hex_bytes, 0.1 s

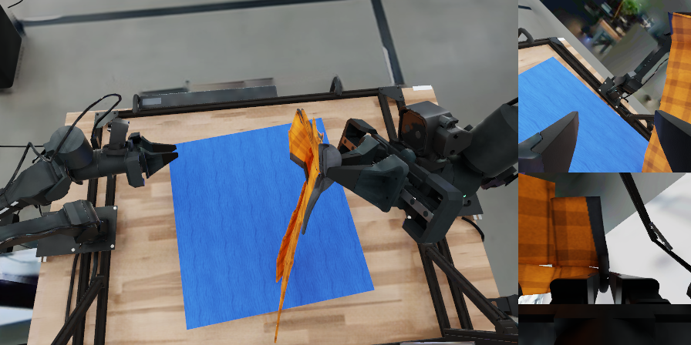R 75 348 145, -93 -36 -9, 29 -56 -78, 12. L -198 663 321, 95 16 26, 30 -68 -67, 49. Camera 966, -2 92 38, 100 2 0

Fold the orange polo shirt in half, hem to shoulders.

7E284F81C7A27BC7EFFFF8417F38178237F772B622
